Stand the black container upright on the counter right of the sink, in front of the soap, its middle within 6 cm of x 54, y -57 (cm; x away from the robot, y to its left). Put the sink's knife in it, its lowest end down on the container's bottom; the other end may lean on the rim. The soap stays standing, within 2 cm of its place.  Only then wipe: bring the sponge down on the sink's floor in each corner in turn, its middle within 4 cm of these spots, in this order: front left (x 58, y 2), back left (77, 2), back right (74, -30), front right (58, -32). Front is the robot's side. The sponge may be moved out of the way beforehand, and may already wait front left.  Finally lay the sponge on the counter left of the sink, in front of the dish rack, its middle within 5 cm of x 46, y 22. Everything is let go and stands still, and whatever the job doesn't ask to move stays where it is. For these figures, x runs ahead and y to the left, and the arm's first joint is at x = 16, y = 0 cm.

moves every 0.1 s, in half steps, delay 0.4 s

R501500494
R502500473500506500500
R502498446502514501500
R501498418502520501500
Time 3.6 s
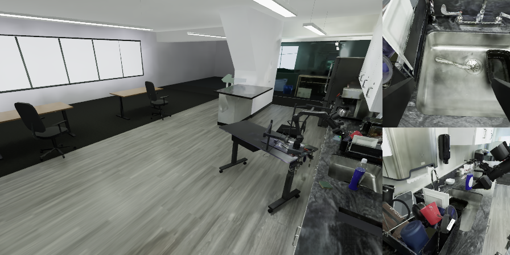C522 R875689672560567455441498419086

R495504388502526501500
R485510364503530503500
R470518345503534503500
R451530326505538503500
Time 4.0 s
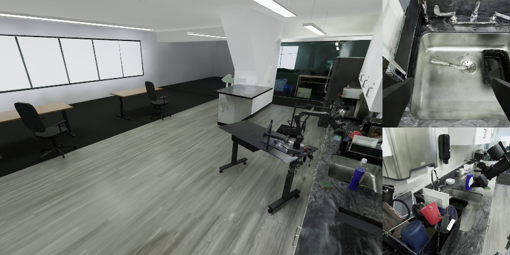C522 R875689664556568452436498423086

R428542315505540503500
R405554311507542503500
R381568314507542503500
R356580322507542503500
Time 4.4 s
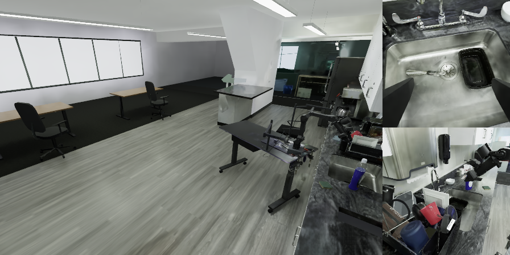C522 R871693636543570443421498439086

R337590337506542501500
R324596360506542501500
R315600385504540501500
R317600409504536501500
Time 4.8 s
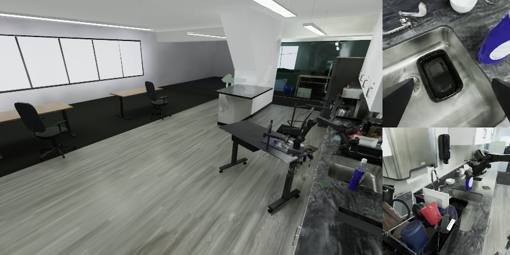C522 R849706599523574437407499464086

R326594432504532499500
R346584454504528499500
R374570472504524499500
R408552484502518500500
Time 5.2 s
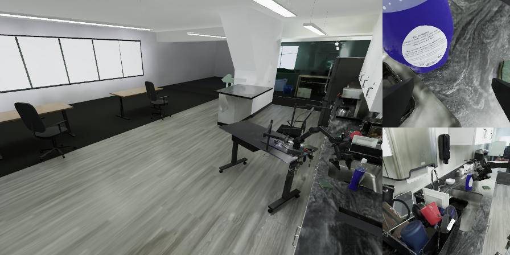C522 R814727573504577436400499492086

R447528492500510500500
R477510497
hold
hold
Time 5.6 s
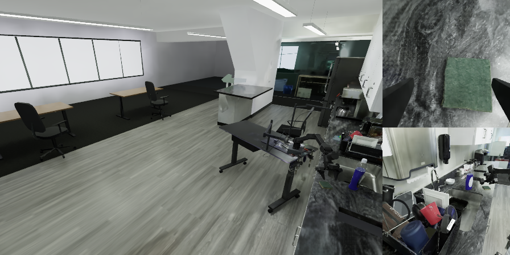C522 R785743565493579439401499510086

hold
hold
R502504500
R502506500502498500500
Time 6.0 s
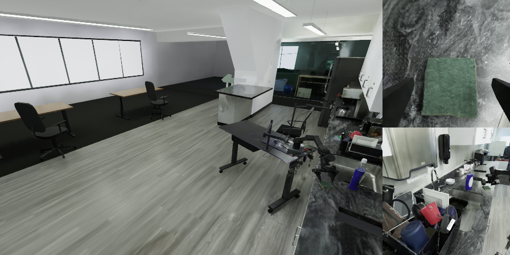C522 R780746564491579439401499514086

R502508500
R500508500
R500508500
R502510500
R502510500502500500500
R500510500
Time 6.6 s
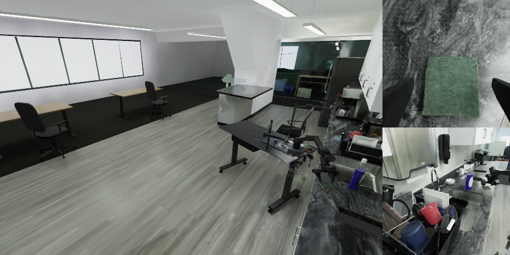C522 R780747564491579440401499513086

R500508500
R500508500
R500510500
R502508500502500500500
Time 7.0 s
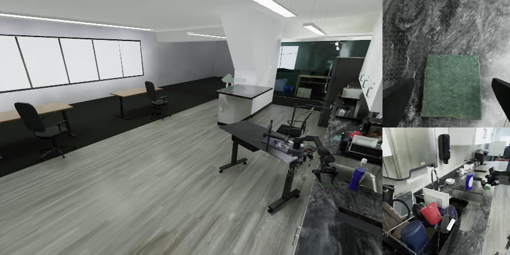C522 R780749564491580440401499513086

R502508500
R502510500
R500510500
R500506500
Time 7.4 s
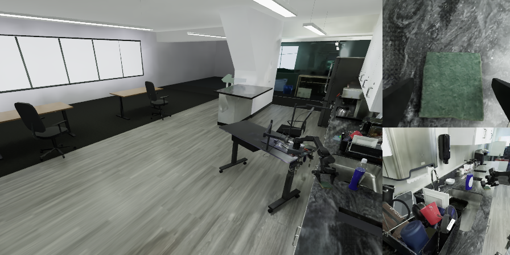C522 R780750564491580441401499513086

R500506500
R500506500
R500510500
R500506500
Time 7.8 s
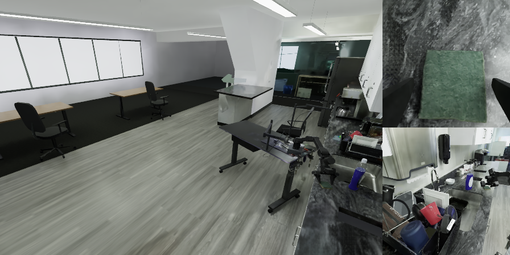C522 R780752564491580441401499513086

R500504502502500500475
R500500500502500500475
R500500500500500500488
hold
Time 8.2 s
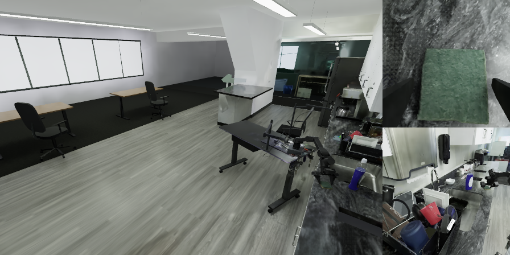C522 R780753564491580441401499513086

hold
hold
R500500498500500500506
hold
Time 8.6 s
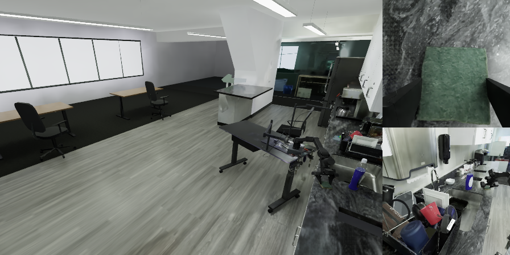C522 R780754564491581442401499513065

hold
hold
R508480508
R516464517500498502500
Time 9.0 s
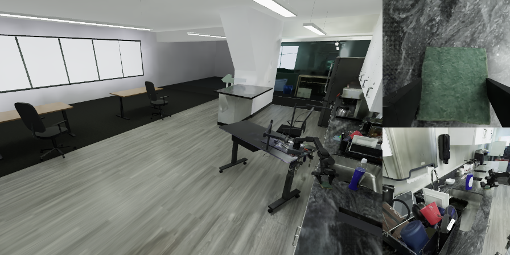C522 R780753564491581442401499513065

R538448530498494517500
R553442541497490530500
R563446549496490534500
R563446549496490534500
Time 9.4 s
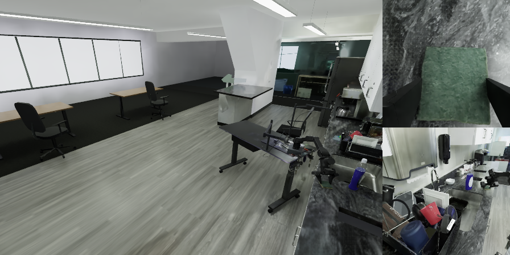C522 R781752565492581442401499513065

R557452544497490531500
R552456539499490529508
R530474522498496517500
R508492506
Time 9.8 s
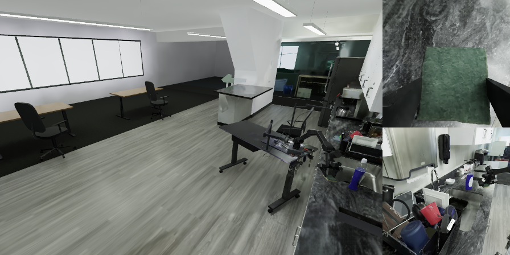C522 R792740573481577439402481506059

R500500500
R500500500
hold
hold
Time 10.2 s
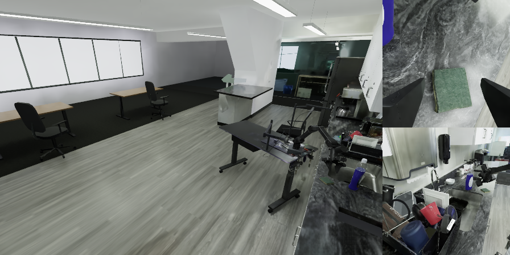C522 R801733579472572436406465501062

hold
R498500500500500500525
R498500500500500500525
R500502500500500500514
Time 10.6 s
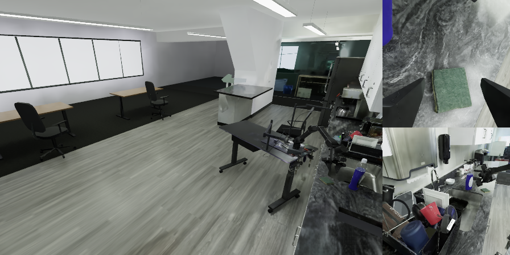C522 R801733579472572436406465502062

hold
hold
hold
hold
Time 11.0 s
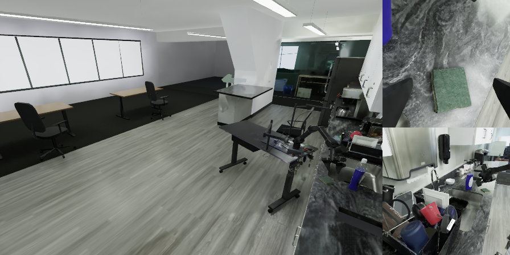C522 R800733579472572436406465502088

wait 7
R495506497503498497500
R486526493511496487500
R475546489521492475500
R468560493526490463500
R467556499526492461500
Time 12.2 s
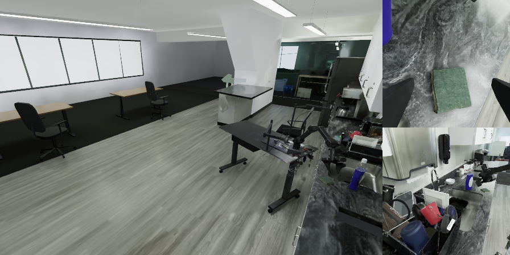C522 R800733579472572436406465502086

R470544503520494464500
R482528504513496476500
R494510501506498488500
hold
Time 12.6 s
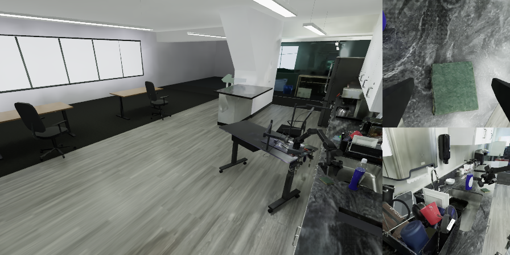C522 R795742578490584446401484494086

hold
hold
hold
R500504500
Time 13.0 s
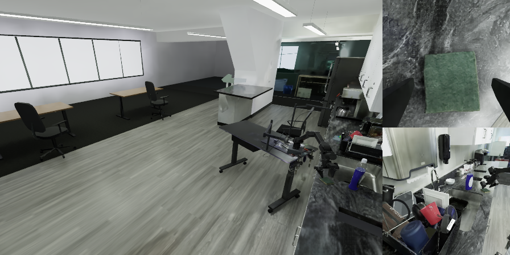C522 R792747578503588453400499492086

R500508500
R500510500
R500510500
R500510500
R502508500
R500510502
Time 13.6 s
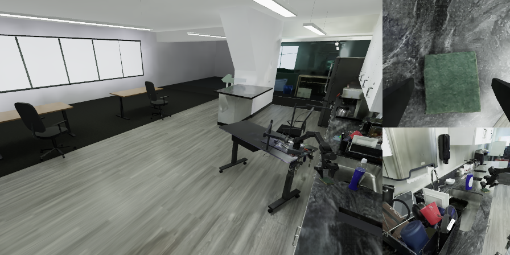C522 R792747578503588453400499492086

R500510500
R500510500
R500508500
R500512502
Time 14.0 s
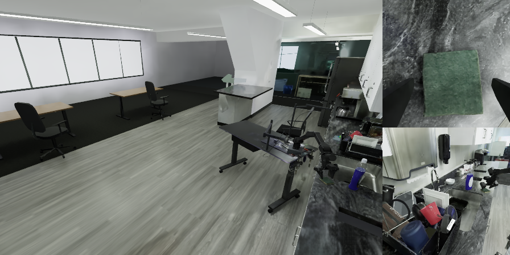C522 R792749578503588453400499492086

R500510500
R500508500
R500506500
R500508500
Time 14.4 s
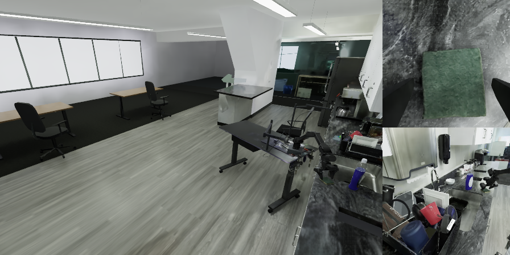C522 R792751578503588453400499491086

R500512502
R500510500
R500508500
R500504500
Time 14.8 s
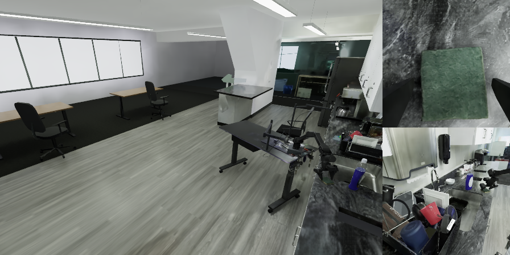C522 R792752578503588453400499491086

R500504500
R500506502
hold
R500504500
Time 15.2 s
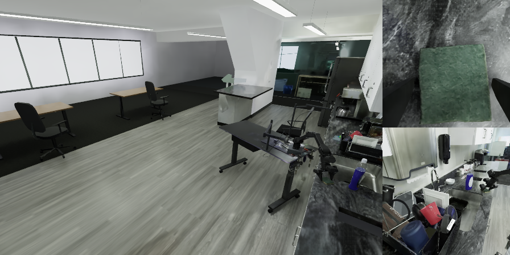C522 R792754578503588453400499491086

R500508500
R500504500
R500500500
R500500500
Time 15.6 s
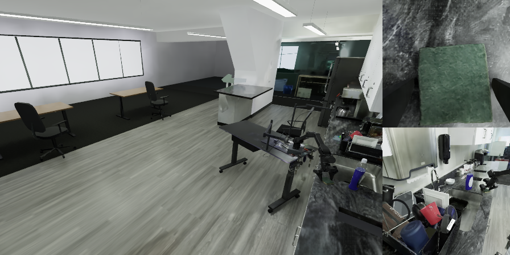C522 R792755578503588453400499491086

hold
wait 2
R500498500
R500496500
R500496500498500500474
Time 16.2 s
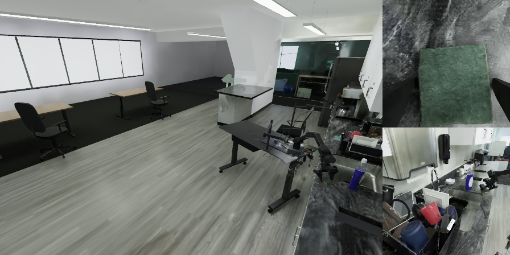C522 R792755578504588453400500491086

R498500500500500500474
R498500500500500500487
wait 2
R500500500500500500495
R500498500500500500505
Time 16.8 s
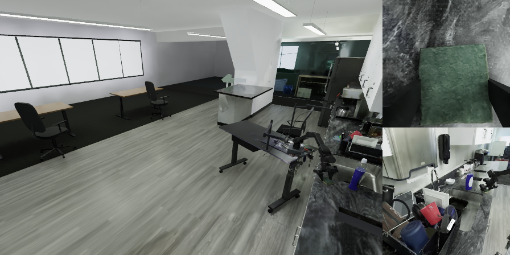C522 R792754578504588453400499491065

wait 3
R513480505
R526464513497502503500
R545452526489506515500
R557450534483510524500
R558456538481510525500
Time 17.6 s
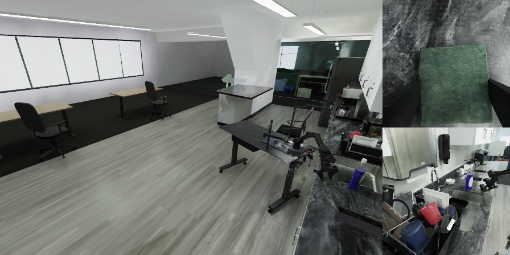C522 R792754578504588453400499491065

R551458535483510523500
R524478523491506514500
R506494509497502507500
R496502501
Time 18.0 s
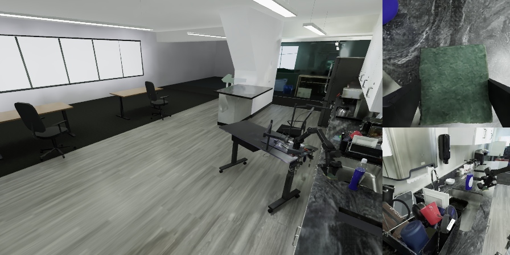C522 R802744583492584446401487495065

hold
hold
hold
hold
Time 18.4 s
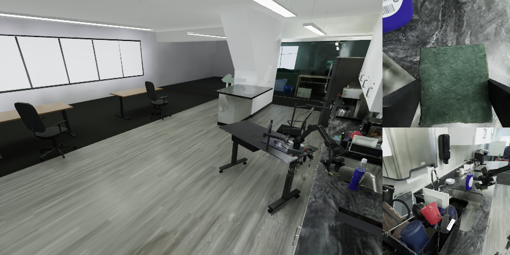C522 R807740587483579441402479500065

R517508502502496500500
R560530513505488497500
R625560533509474494500
R678584561513460493500
R707602594517450494500
R717610630521446495500
